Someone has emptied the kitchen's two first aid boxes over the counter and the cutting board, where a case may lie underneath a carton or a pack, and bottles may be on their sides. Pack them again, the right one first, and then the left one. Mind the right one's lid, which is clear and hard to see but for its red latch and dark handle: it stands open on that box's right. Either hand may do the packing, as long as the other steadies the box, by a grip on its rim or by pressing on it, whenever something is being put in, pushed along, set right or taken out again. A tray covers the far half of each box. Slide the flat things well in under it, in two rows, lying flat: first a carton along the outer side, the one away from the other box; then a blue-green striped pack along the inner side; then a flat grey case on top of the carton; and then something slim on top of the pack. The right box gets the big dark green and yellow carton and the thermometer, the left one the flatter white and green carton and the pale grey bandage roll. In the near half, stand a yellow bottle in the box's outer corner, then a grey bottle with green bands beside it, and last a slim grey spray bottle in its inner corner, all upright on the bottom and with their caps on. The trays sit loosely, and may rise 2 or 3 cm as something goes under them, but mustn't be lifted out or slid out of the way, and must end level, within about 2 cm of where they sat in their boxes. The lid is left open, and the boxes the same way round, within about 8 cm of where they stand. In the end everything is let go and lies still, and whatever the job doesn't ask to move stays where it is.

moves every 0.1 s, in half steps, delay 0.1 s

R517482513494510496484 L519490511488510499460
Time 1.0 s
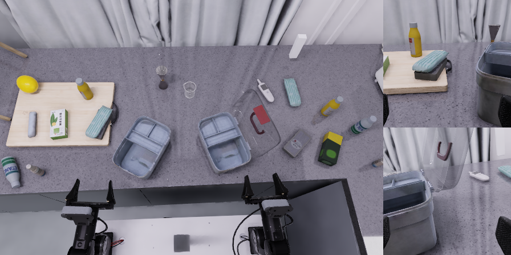C567 R566728307488506599598517511100 L428728301502506600600504498100

R533464526488520491484 L541482520474522499460
R562426537493534486492 L565466531464532500460
R582376540507544478500 L578442540464538500460
R604352535517552475500 L588438548464538504468
R617348526521556473500 L594440553462538506484
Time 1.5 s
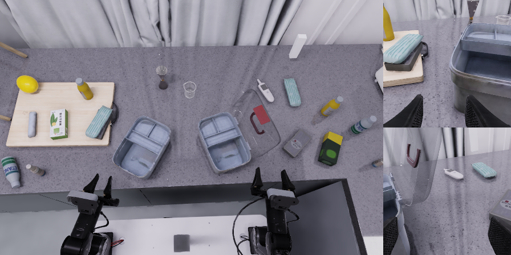C567 R576722312507515599599512491085 L437728306518529594598503480032

R627370528513554471500 L599446557464538508500
R635394533505552470500 L605450561464538508500
R636438543490540467500 L613454566467538510500
R634470549478530467500 L619456568469540511500
R614492544477518473500 L625460570473538511500
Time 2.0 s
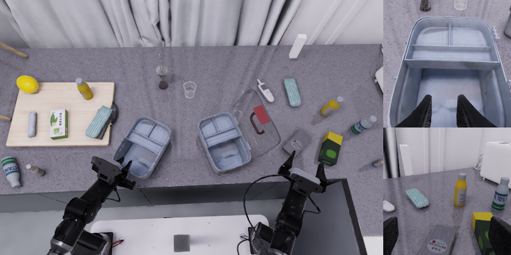C567 R603709319545514588589495455085 L457722319536557573589502455022

R583500532483504485500 L588468544484528505500
R581520532482498493500 L590464544486528503500
R587548528482494507500 L606462553486530503500
R599572523481494515500 L631458569484536505500
R594576511487496525500 L639460571488538503500
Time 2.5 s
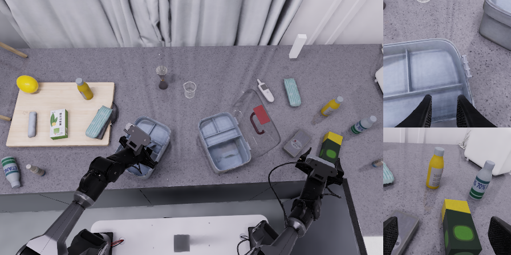C567 R622722325548531582588482455085 L477722333543573554578500438022

R586576504491496530500 L641458569492538500500
R568548499499498524500 L639454565498538494500
R558528497503500518500 L637448561504536490500
R542498498506502506500 L630440552509534486500
R534476500506506498500 L622432546513532485500
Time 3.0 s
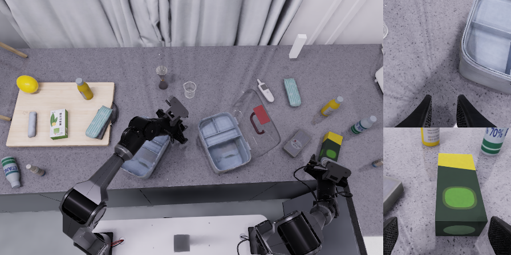C567 R632742325534548581592500461085 L504727353550578537562498422022

R528464501506506492500 L599424529515526483500
R528462501506508490500 L577416514515522481500
R528462501506508490500 L546410492513514483500
R528462499506508490500 L527404479511510485500
R524468499506506492500 L515402471511508485500
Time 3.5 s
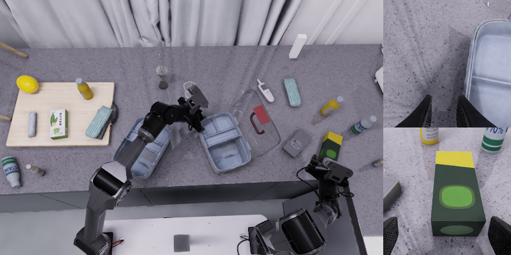C567 R633742325533548581592501462085 L519731364556576533552499415022

R516476497504506494500 L512400469509508484500
R508484498502504496500 L510400468509506484500
R504490498 L510400468509506484500
R502496498 L507406472509506486500
L507422476509504488500
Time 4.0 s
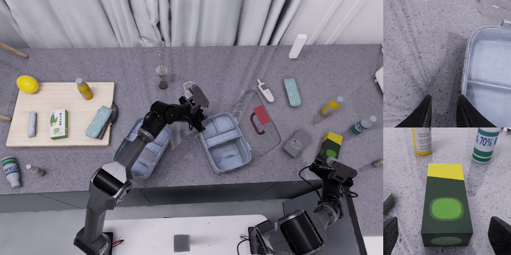C567 R636738325536545581591499459085 L521725362559573533550498414022

L503450486506502494500
L498480496
L496498502
L496504504
L496504504
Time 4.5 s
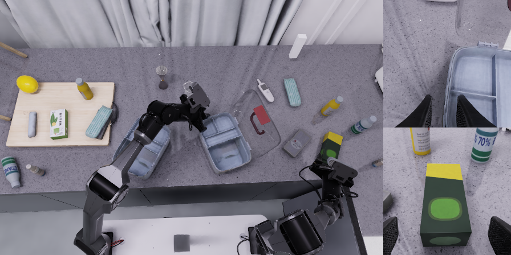C567 R636738325537545581591499459085 L521718360562571534549499413022

L498504504
L498504504
L498504504
L498502504
L498502504
hold
R507522514 L504522502498500504500
R515544529500496500500 L510542502494500510500
R520556535 L514560503491500516500
R522556537 L520572501487502517500
